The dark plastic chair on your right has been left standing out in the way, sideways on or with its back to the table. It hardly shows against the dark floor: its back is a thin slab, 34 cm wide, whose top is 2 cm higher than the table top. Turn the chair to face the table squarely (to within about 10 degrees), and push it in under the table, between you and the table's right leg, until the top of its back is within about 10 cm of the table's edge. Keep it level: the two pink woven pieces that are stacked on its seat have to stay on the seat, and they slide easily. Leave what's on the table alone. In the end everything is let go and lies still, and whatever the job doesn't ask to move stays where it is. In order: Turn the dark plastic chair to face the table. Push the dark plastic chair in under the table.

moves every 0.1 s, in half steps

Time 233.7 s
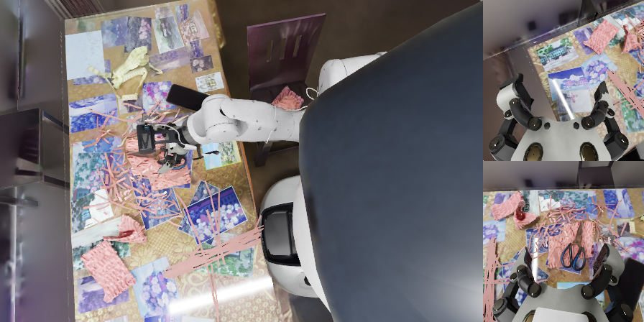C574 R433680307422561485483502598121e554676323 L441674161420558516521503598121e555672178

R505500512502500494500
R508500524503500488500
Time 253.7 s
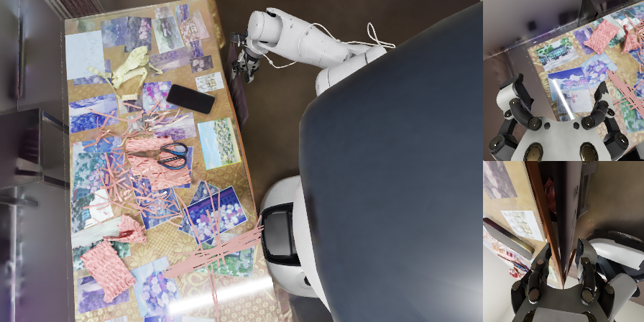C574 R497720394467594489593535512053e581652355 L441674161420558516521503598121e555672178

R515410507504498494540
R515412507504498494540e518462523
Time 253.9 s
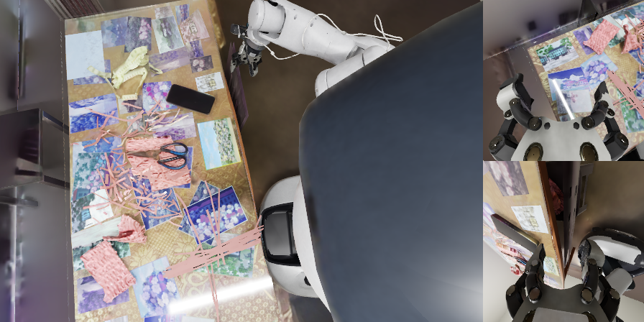C574 R499711394469595489594532513080e583648358 L441674161420558516521503598121e555672178

R512434505502498494540
R504454504502498498531
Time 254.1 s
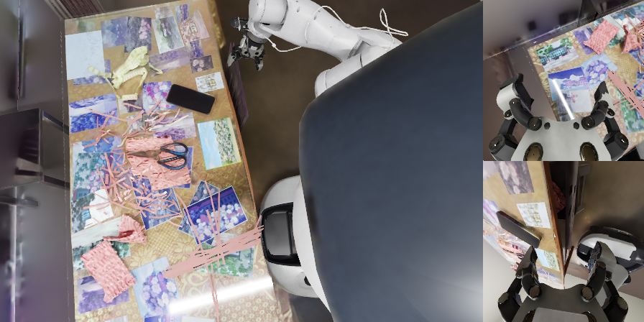C574 R500705395471595490594530513107e584646359 L441674161420558516521503598121e555672178

R502478502502500498518
R500492500502500500507
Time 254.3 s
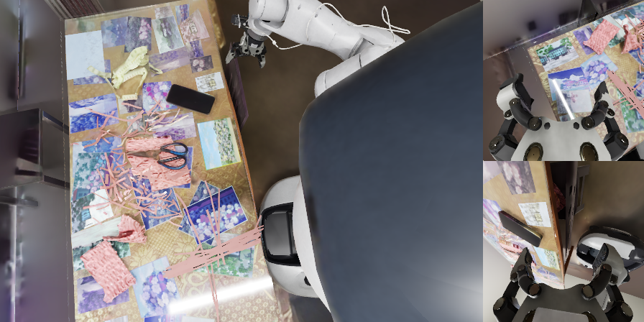C574 R500703395471595490594530513119e584645360 L441674161420558516521503598121e555672178

hold
hold
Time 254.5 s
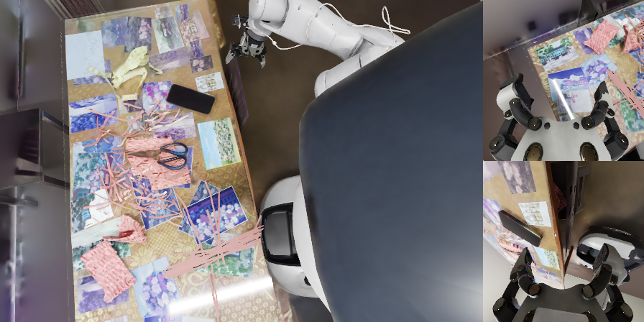C574 R500703395471595490594530514120e584645360 L441674161420558516521503598121e555672178

hold
hold
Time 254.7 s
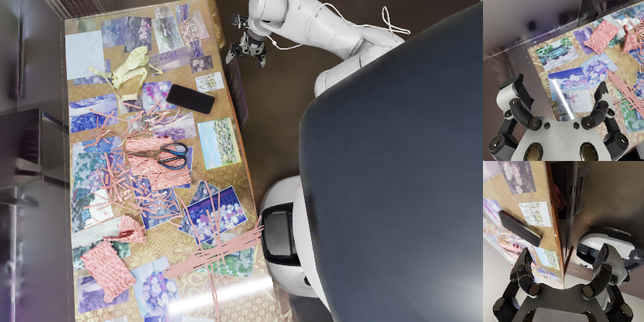C574 R500703395471595490594530514120e584645360 L441674161420558516521503598121e555672178

hold
hold
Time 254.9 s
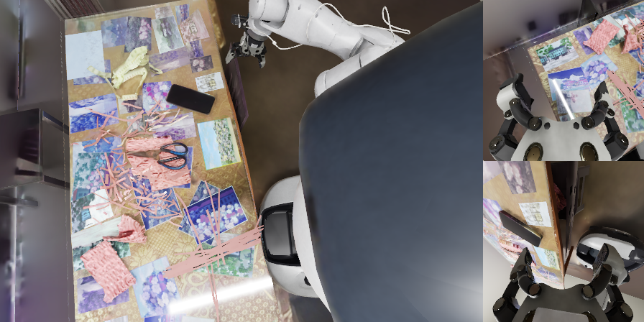C574 R500703395471595490594530514120e584645360 L441674161420558516521503598121e555672178

hold
hold
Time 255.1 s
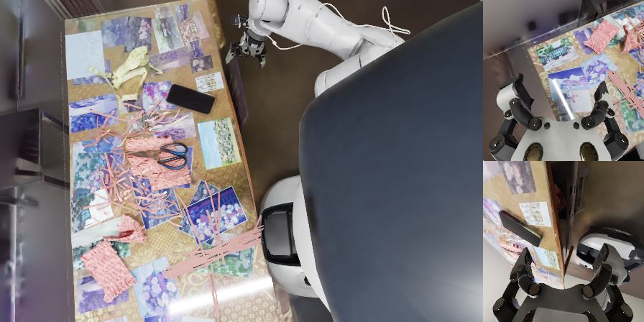C574 R500703395471595490594530514120e584645360 L441674161420558516521503598121e555672178

hold
hold
